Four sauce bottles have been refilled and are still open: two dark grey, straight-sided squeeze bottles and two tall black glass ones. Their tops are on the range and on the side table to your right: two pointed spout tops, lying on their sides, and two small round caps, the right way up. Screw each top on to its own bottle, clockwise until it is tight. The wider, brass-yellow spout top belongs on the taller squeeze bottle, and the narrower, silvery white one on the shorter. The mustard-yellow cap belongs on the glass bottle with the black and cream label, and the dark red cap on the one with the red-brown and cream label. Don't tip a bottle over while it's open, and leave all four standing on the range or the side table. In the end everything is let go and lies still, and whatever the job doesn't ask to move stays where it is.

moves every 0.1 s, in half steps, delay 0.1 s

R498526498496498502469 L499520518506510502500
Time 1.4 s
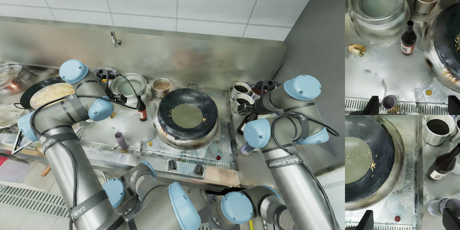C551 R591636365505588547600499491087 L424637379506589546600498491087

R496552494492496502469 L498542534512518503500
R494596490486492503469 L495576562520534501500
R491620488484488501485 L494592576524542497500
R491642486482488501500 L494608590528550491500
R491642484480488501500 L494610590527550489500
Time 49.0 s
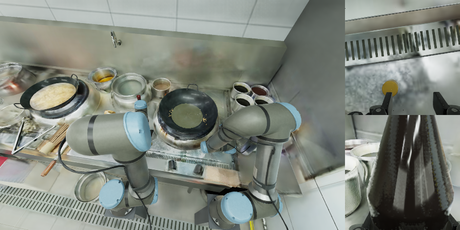C551 R642711407583534544547500412078 L449737383496599487405501533055

L535502488520520491500
L516500493510510498500
hold
hold
hold
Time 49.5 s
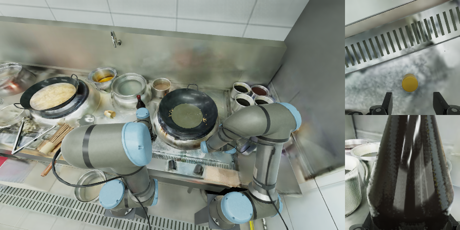C551 R642711407583534544547500412078 L455737381500600500411500546055

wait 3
L502526500
L502550502
L502572500
L502574500
L502566498
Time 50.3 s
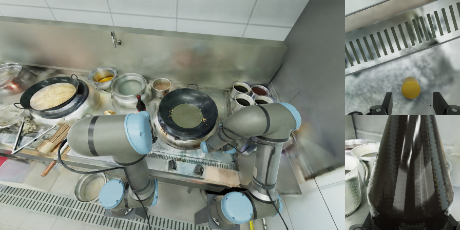C551 R642711407583534544547500412078 L455746381500600501411499546055

L500556500
L500530500498498498460
L500514498498498498460
L500500498498500500460
L498500502500500500462
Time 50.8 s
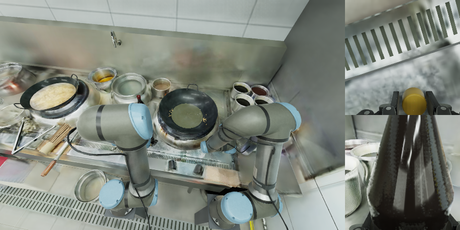C551 R642711407583534544547500412078 L456755381500600500411500545034

L498500502500500500470
L500500502500500500470
L500500500500500500470
hold
hold
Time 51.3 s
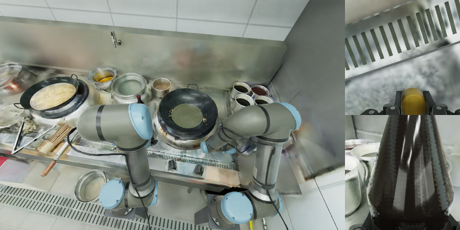C551 R642711407583534544547500412078 L456754381500600500411500546030

hold
hold
R492482496 L502472496500496500490
R486466495500502500490 L502442496500494500490
R453458480500506500490 L511398477500464500490
R426464467500512500490 L520376463500438502490
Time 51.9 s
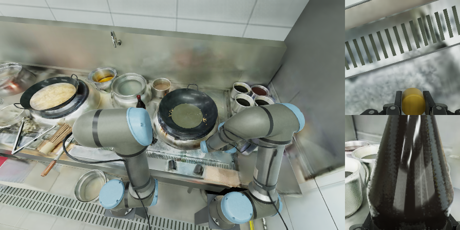C551 R640708406583534543546499411078 L456748380500600499409501542030

R396472451502508500490 L529368441502408502490
R389474443 L533376432500398500490
R385480435502494500490 L541384434502392500490
R385478433502490500490 L545386440500392500490
R385482429500484500490 L556388453500398500490
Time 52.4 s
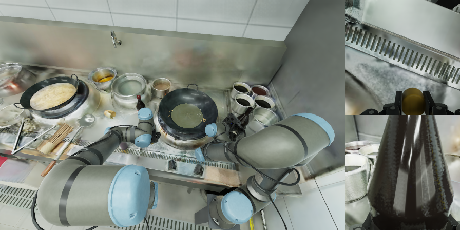C551 R617702394585534541544499410078 L463720366500600500405500469030

R385482429502482502490 L562388459500400500490
R390482427500482502490 L573388469500406500490
R392480427502486502490 L577390472500406500490
R398476421500492500490 L585390482500408500490
R400472421 L589390484500406500490
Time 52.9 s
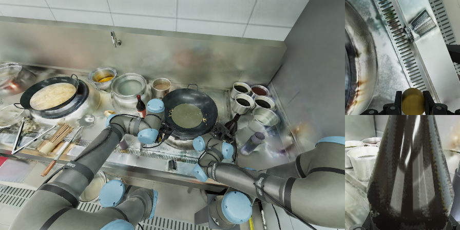C551 R591698378579534551555499416078 L479695358500600500454500411030

R418468424502506500490 L596388489500408502490
R433470429502512500490 L598388489500408500490
R455472444502516500490 L604388495500408500490
R470478453500516500490 L608390495500406500490
R487486477500510500490 L614396497500406500490
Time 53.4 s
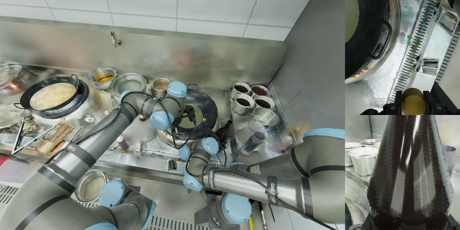C551 R575692362582534546549500413078 L501669356500600500527500404030

R496494490 L618400496500404500490
L622410496500402500490
L626418496498402500490
L630434494498400500490
L632444494500400500490
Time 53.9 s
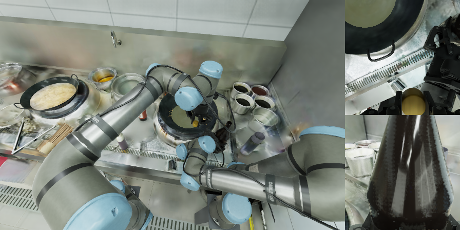C551 R574691360583534544547500412078 L529647355500600500587500451030

L638460493500398500490
L642472493500398500490
L636490492498404500490
L628502492500412500490
L598510493500432500490
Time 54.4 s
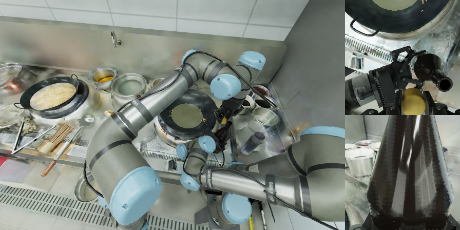C551 R574691360583534544547500412078 L560640354500600500596500528030

L576512494500450500490
L538508496498476500490
L518504499498490500490
hold
hold
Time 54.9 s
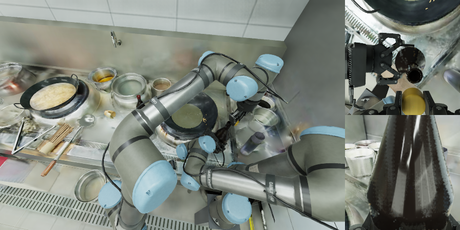C551 R574691360583534544547500412078 L573641353500600500584500554030

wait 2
L495508514
L489516527
L487520531
L491516524
L495514514
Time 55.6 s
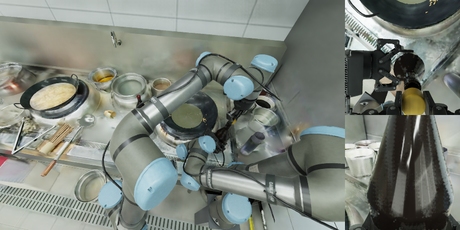C551 R574691360583534544547500412078 L571644357500600500584500555030

L498516506
L500522500
L500520500
L498522500
L498522498
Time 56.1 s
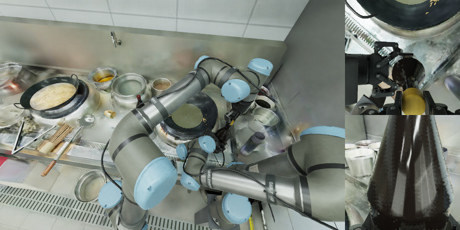C551 R574691360583534544547500412078 L571649358500600499584500555030

L498520498
L500516500
L500512500
L498510498
L498510498500550502490
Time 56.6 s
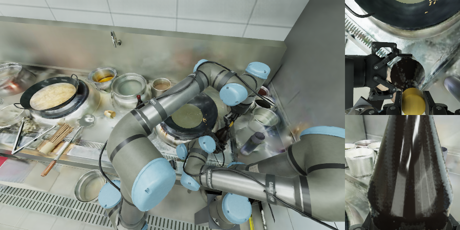C551 R574691360583534544547500412078 L571651359501600500584499555030

L498510498500600502490
L500508498500636502490
L500504498500636502490
L500502498500636500490
L500502498500636500490
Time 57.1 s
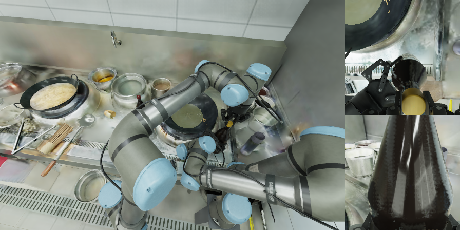C551 R574691360583534544547500412078 L571653358500600500597500475030

L500502498500636500490
L500502498502636500490
L500502498500586500490
L500500498500536502490
L500498498
